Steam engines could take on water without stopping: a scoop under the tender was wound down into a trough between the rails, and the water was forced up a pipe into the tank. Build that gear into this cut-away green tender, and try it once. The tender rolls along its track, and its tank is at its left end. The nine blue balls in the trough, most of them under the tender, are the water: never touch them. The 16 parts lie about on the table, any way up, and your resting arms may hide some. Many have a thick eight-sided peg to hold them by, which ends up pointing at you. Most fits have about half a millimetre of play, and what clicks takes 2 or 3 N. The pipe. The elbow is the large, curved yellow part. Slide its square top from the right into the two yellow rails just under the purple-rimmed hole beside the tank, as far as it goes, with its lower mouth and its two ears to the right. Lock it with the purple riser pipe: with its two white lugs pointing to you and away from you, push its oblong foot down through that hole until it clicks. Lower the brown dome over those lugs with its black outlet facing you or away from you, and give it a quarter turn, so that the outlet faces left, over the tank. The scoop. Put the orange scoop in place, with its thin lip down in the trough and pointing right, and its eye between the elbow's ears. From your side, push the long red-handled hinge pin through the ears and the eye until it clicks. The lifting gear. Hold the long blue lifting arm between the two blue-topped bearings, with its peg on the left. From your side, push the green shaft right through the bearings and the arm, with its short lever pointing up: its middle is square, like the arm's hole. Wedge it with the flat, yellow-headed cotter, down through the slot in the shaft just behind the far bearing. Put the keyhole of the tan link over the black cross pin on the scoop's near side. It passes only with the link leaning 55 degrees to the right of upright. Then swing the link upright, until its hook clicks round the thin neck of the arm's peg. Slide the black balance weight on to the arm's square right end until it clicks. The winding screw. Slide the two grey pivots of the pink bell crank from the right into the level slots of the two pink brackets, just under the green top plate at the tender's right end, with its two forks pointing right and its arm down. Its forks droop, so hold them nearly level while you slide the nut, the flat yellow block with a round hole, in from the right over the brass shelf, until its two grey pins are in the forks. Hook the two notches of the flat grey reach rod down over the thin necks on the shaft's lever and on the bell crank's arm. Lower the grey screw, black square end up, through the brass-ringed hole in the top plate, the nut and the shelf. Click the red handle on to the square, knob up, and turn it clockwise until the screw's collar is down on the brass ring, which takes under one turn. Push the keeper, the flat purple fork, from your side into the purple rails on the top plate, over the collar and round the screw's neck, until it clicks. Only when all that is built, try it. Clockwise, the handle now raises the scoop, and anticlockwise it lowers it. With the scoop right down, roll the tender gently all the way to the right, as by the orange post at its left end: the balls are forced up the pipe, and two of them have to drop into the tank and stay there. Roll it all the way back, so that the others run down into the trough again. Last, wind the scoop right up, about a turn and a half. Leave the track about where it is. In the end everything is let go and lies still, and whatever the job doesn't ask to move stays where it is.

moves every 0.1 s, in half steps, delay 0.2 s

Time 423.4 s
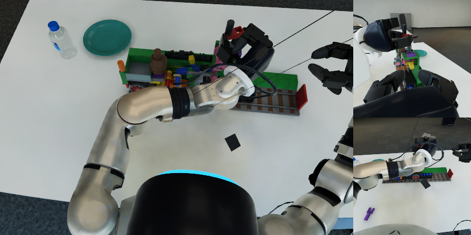C564 R581613340409518538539499592024e579617274 L537605353465499594594500535041e485604303

R500500500500500500505
R500500500500500500505
R500500500500500500505
R500500500500500500505 L498506500
R500500500500500500505 L498510500502498498490
R500500500500500500505 L498512500
R500500500500500500505 L498514502
R500500500500500500505 L498512502
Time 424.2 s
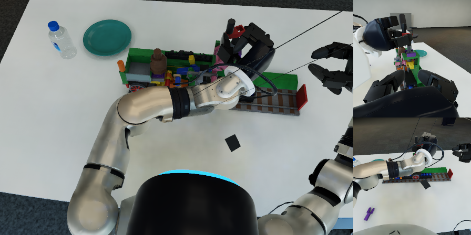C564 R581613340409518538539499592024e579617274 L537605353466498594594498534041e485604303

R500500500500500500505 L498510500
R500500500500500500505 L498508500
R500500500500500500505 L498508500
R500500500500500500505 L500506500
R500500500500500500505 L500504500
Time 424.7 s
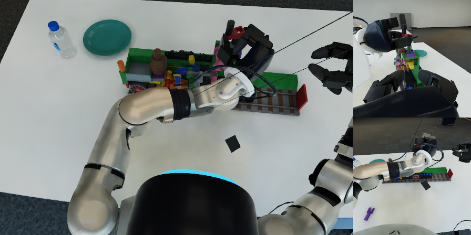C564 R581613340409518538539499592024e579617274 L537606353465498594594498535041e485605303

R500500500500500500505
R500500500500500500505
R500500500500500500505
R500500500500500500505
R500500500500500500505 L500504500500498500490
R500500500500500500505 L498506500502498498490
R500500500500500500505 L498506502
R500500500500500500505 L496504503
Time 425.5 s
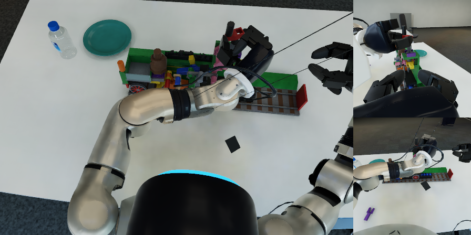C564 R581613340409518538539499592024e579617274 L537607353465498594594498535041e485605303

R500500500500500500505 L498506502
R500500500500500500505 L498506500e504492499
R500500500500500500505 L500506500e506490499
R500500500500500500505 L498508502
R500500500500500500505 L498510502
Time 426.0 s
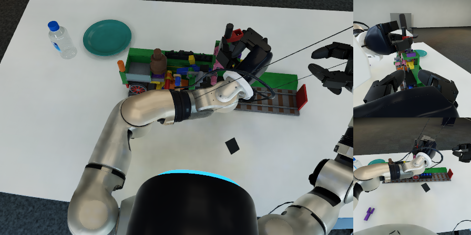C564 R581613340409518538539499592024e579617274 L536608353464497593593497536041e486606303

R500500500500500500505 L500508502
R500500500500500500505 L498512502
R500500500500500500505 L498516502
R500500500500500500505 L500512500
R500500500500500500505 L500510502
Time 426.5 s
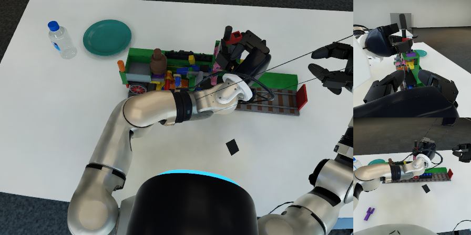C564 R581613340409518538539499592024e579617274 L536610353464498593593497536041e486606303

R500500500500500500505 L500510500
R500500500500500500505 L500512500
R500500500500500500505 L500514500
R500500500500500500505 L500516500
R500500500500500500505 L500518500
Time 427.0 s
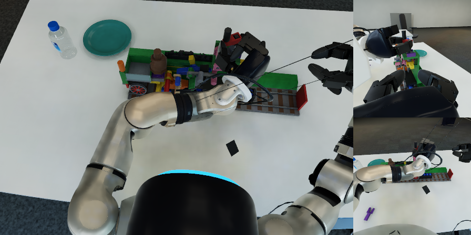C564 R581613340409518538539499592024e579617274 L536611353464497593593495536041e486607302

R500500500500500500505 L500520500
R500500500500500500505 L500518500e506498499
R500500500500500500505 L500500500500500500490
R500500500500500500505 L500500500500500500490
R500500500500500500505
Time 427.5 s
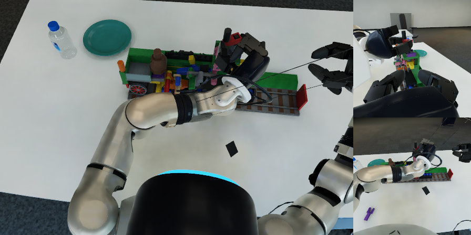C564 R581613340409518538539499592024e579617274 L536611353464496593593495536041e487607302

R500500500500500500505
R500500500500500500505
R500500500500500500505
R500500500500500500505 L500502500498500502490
R500500500500500500505 L500504502496498503490
R500500500500500500505 L500506502
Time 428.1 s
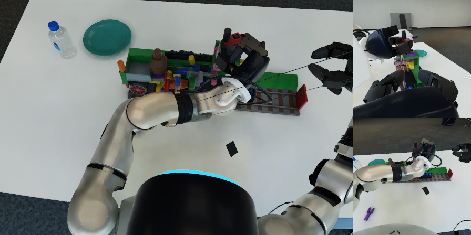C564 R581613340409518538539499592024e579617274 L536611353464496593593495536041e487606302

R500500500500500500505 L500508502
R500500500500500500505 L500512500
R500500500500500500505 L500514500
R500500500500500500505 L500516500
R500500500500500500505 L500518500
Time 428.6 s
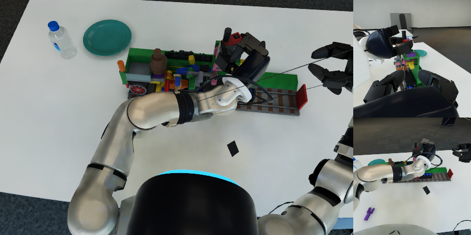C564 R581613340409518538539499592024e579617274 L536611353463496593593495536041e487606302

R500500500500500500505 L500518500
R500500500500500500505 L500518500
R500500500500500500505 L500518500
R500500500500500500505 L500518500
R500500500500500500505 L500518500
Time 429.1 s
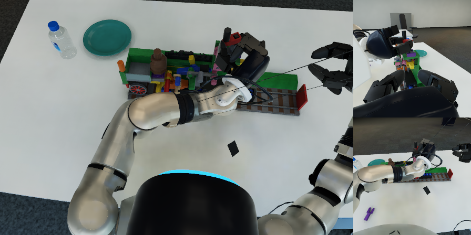C564 R581613340409518538539499592024e579617274 L536611353463495593593494536041e488606302

R500500500500500500505 L500518500
R500500500500500500505 L500518498
R500500500500500500505 L500518498497500505490
R500500500500500500505 L500518498
R500500500500500500505 L500518500
R500500500500500500505 L500512500499500504490
R500500500500500500505 L500506500501500506490
R500500500500500500505 L500502500503500506490
L500504500
L500508500
L500510500
L500512500
L500514500
L500516500
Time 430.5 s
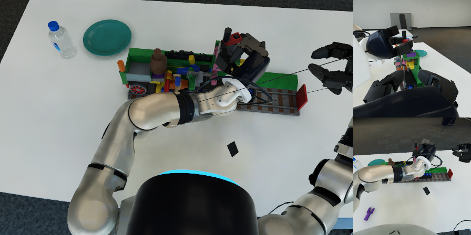C564 R581613340409518538539499592024e579617274 L536611353463494593593494536041e488606302

L500518500
L500520500
L500520500
L502520500
L500520500497500505490
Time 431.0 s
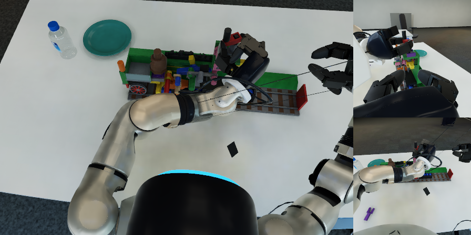C564 R581613340409518538539499592024e579617274 L536611353463493593593493536041e488607302

L500518500497500505490
L500518500495500505490
L500520500495500505490
L500520500495500505490
L500518500497500505490
L500514500497500507490
L500510500499500508490
L500504500499502510490
L500500500501502510490
